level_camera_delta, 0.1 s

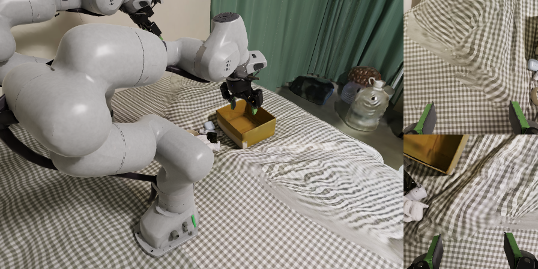R 147 501 765, 26 94 22, 82 -9 -57, 75. L -210 395 1184, 36 86 36, 65 4 -76, 87. Camera 808, 0 63 78, 100 1 0

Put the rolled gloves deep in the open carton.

R457563551478464503501
